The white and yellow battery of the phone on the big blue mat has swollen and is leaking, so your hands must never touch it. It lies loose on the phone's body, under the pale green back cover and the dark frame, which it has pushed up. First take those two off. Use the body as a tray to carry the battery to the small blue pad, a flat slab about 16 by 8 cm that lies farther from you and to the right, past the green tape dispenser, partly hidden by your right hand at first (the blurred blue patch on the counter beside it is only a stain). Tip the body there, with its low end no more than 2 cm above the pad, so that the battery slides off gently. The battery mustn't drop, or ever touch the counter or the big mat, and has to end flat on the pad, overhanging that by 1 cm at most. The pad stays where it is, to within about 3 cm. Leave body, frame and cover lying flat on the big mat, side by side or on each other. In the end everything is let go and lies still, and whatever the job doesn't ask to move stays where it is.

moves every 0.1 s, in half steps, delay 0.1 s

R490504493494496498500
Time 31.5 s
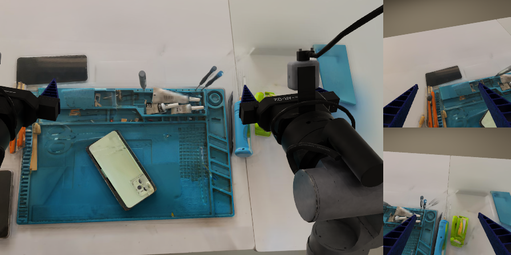C573 R552664321488558581599499516104e563660216 L441663319510557581599503486103e432660213

R481510489490492495500
R461516482482486493500e542488534
R449522473474480491500e553482551
R446522471473478488500
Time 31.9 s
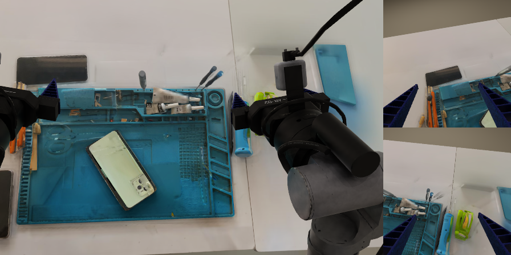C573 R546667317484566574597498523104e567658221 L441663319510557581599503486103e432660213

R446522471473478488500
R444524469473478488500e518476563
R446524469473478488500e538466566
R446528469475480489500
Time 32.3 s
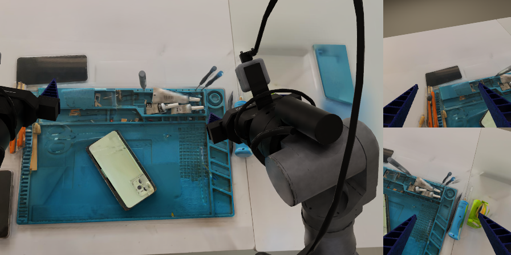C573 R535672311479580556592497539104e571654233 L441663319510557581599503486103e432660213

R444528469477482489500
R457522476482486491500e527460554
R459522476486488491500
R450526471486490493500
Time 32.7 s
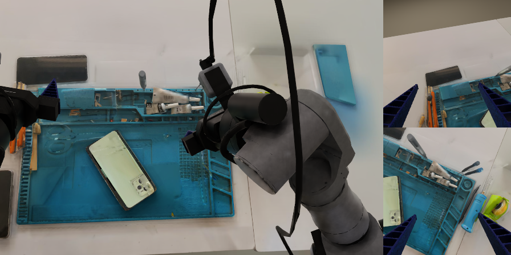C573 R524677305479589541587498549104e577647245 L441663319510557581599503486103e432660213

R442528467486488495500
R444528469490492495500
R442530467492494496500e481488525
R444530467492494496500e484484527
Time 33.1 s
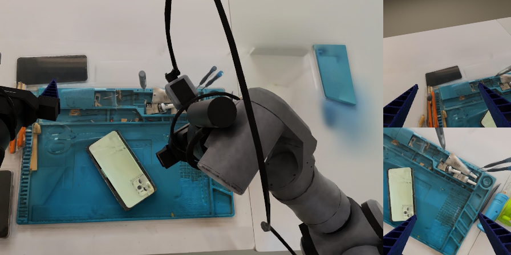C573 R514681300480592533584499554104e573645249 L441663319510557581599503486103e432660213

R446530469496496498500
R442530467
R442530467
R444534467e477490517
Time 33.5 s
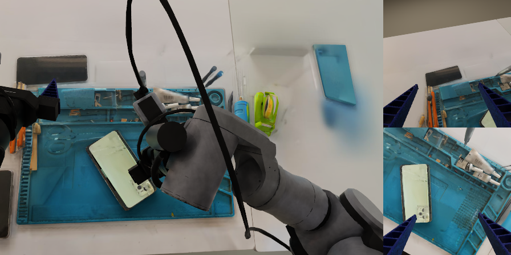C573 R501688292480593530583500556104e567644252 L441663319510557581599503486103e432660213

R444536469e481484523
R453532475
R469520482
R479522487
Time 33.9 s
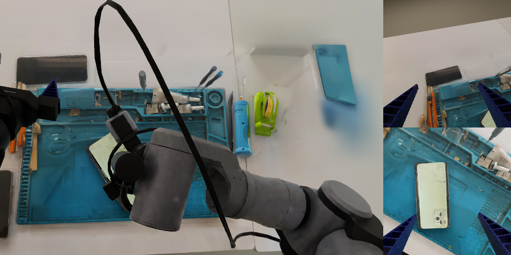C573 R491694286480593529583500556104e562644254 L441663319510557581599503486103e432660213

R480526491e497484520
R481528487e499478524
R490520495
R490518493
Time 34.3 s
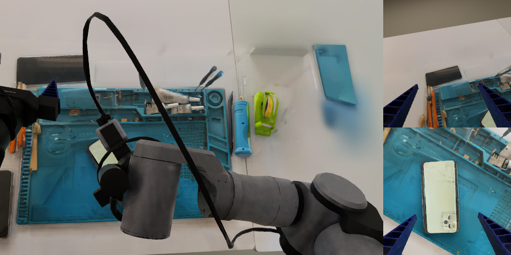C573 R487699284480593530583500556104e560642257 L441663319510557581599503486103e432660213

R490514495
R492512496e497486516
R492510496e499480520
R496508500
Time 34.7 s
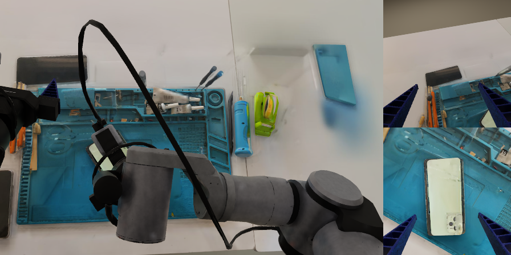C573 R484701283480593529583500556104e559641257 L441663319510557581599503486103e432660213

R496512496
R494510498
R496506498e497492510
Re499490510
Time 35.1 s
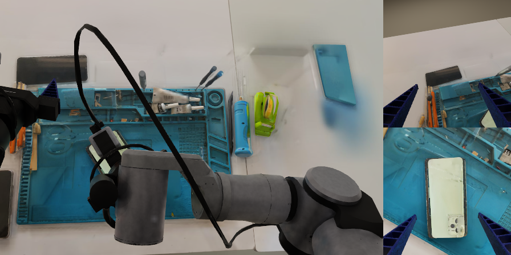C573 R484703282480593529583500556104e559640258 L441663319510557581599503486103e432660213

hold
hold
hold
R502518500
R502534500
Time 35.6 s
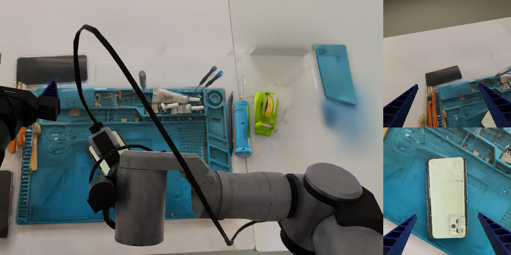C573 R483704282480593530583500556104e559639259 L441663319510557581599503486103e432660213

R504540498498498498493
R502534500498498498493
R500524500500500500495
R500518498
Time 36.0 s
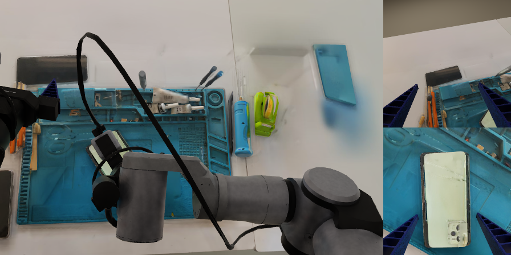C573 R484710283480594529582500557098e559641258 L441663319510557581599503486103e432660213

R498512498
R500510500
R498504500500500500477
R500502498500500500477e500492508
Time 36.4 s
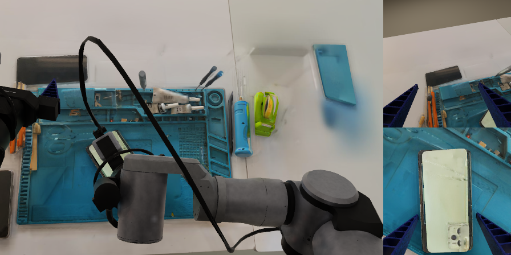C573 R484712283480594529583500556092e559641257 L441663319510557581599503486103e432660213

R498500498500500500487e500492508
R500500500500498500492
R500500498500498500492
R500500500500500500492
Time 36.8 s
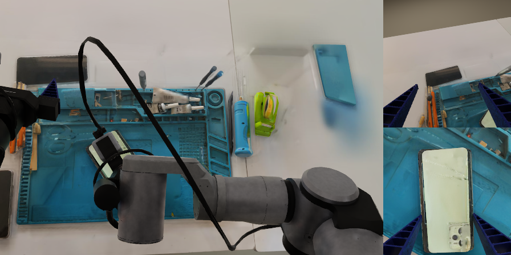C573 R484713282480594529582500557083e559640258 L441663319510557581599503486103e432660213

R500494500
R500488500
R498470500
R498456500
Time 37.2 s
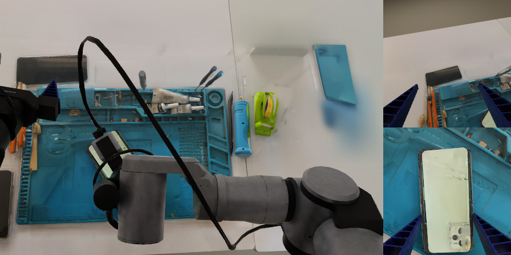C573 R484712282480594529582500557083e559640258 L441663319510557581599503486103e432660213

R498468502
R498488502
hold
hold
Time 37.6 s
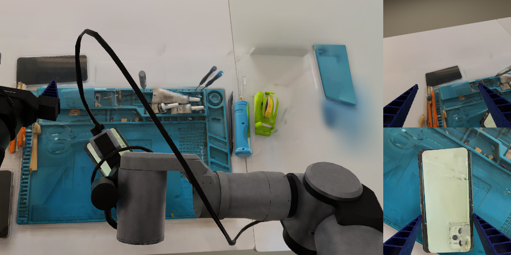C573 R484707282480594529582500557083e559639260 L441663319510557581599503486103e432660213

hold
R508500500500504500490
R516498501500508500490
R538498504500516500490
R552498505500524500490
R566498504500530498490
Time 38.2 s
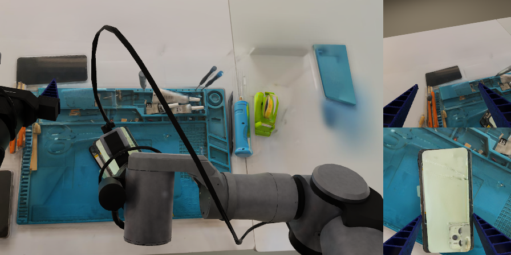C573 R489706283483594531587500549083e562639259 L441663319510557581599503486103e432660213

R570496502500532500490
R548498501500522500490
R548500501500524500490
R556498501500528502490e539494492
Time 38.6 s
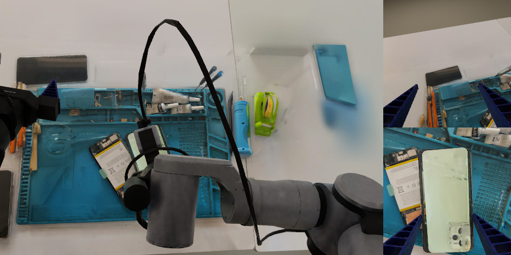C573 R501706283490594533595499531083e570640256 L441663319510557581599503486103e432660213

R552498503500522500490e536488496
R534508500500516500490
R530518500500514500490
R532522500500514500490
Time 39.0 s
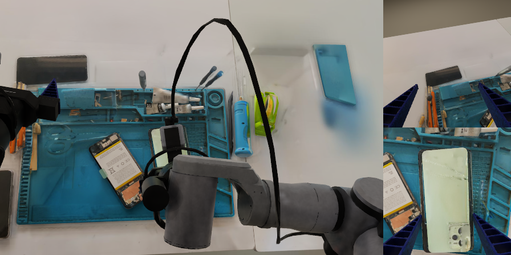C573 R510707284495594534599500515083e576639254 L441663319510557581599503486103e432660213

R520514501500510500490
R508516500
R502518502e502494506
R500518498e502494506
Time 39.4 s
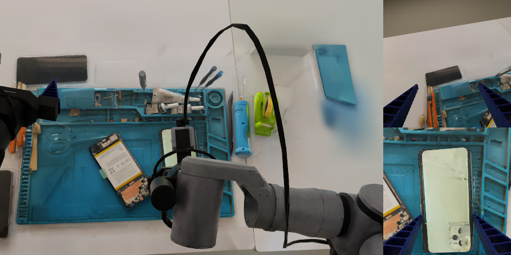C573 R513710284497594535600500510083e578640252 L441663319510557581599503486103e432660213

R502514502
R502514502
R500514500
R500512498
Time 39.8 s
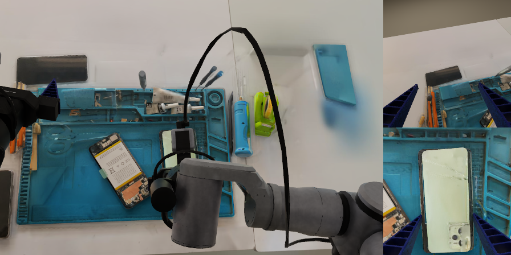C573 R514713284497594535600500509083e578640253 L441663319510557581599503486103e432660213

R498510498
R500508500
R500506500
hold
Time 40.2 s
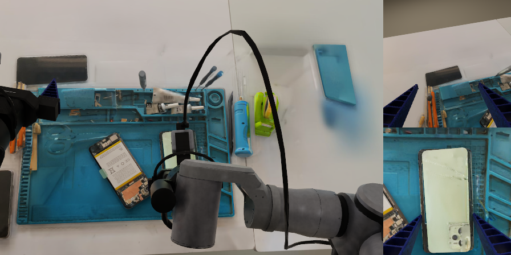C573 R514714284497594535600500509083e578640252 L441663319510557581599503486103e432660213

hold
hold
R500500500500498500514
R500500500500500500511
R500498500500500500507
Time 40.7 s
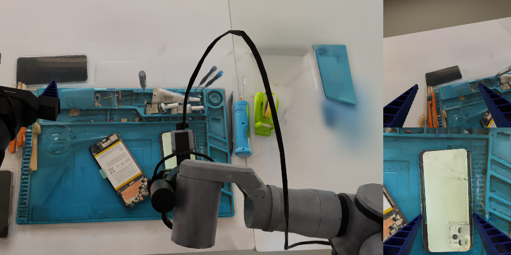C573 R514714284497594535600500510089e578640252 L441663319510557581599503486103e432660213

hold
R500482500
R500466500
R484448497502492500500
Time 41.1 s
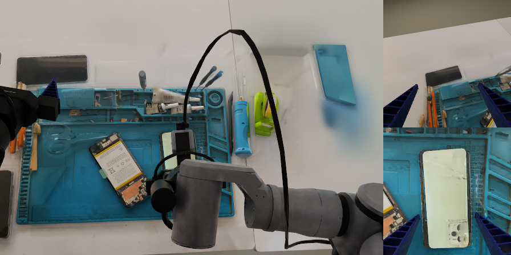C573 R514713284497594534599499510093e578640253 L441663319510557581599503486103e432660213

R470438492502484500500
R445462483502472502505
R431490480504464504505
R457502484502476502500e481490519
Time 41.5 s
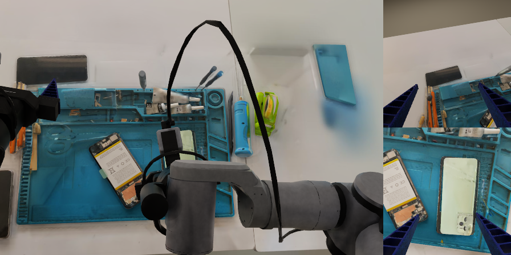C573 R508704282494593535598499520094e576638256 L441663319510557581599503486103e432660213

R467502488502480500500e481488519
R461504488502476500500
R455504483502476500500
R476502493502486500500
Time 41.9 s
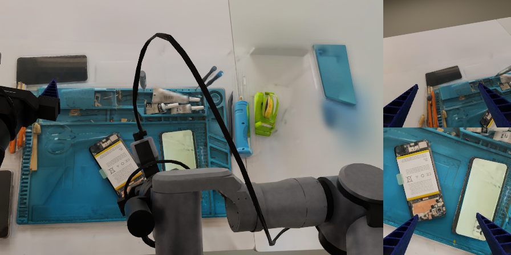C573 R498705278485593534592500540097e571636259 L441663319510557581599503486103e432660213

R480502495500488500506
R480502495500488500506
R476502493500488500500
R482502493500490500500
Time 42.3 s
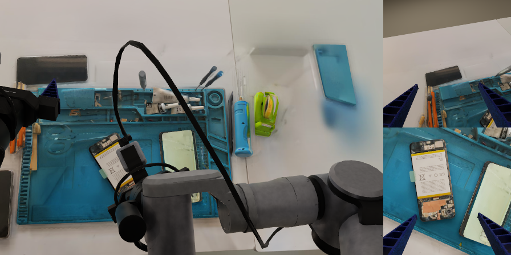C573 R493706277482593533588500548102e568636260 L441663319510557581599503486103e432660213

R484500493500492500500
R486500495502494500500
R486502495502492500500
R488502495500492500500
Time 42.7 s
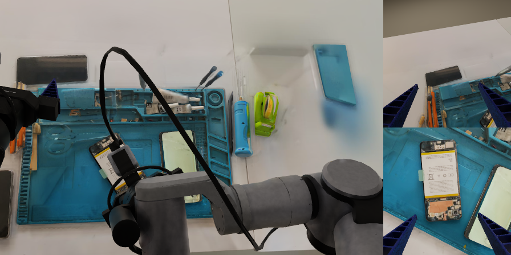C573 R490706275480592533585499553102e566637261 L441663319510557581599503486103e432660213

R488500497500494500500
R492500498
hold
hold
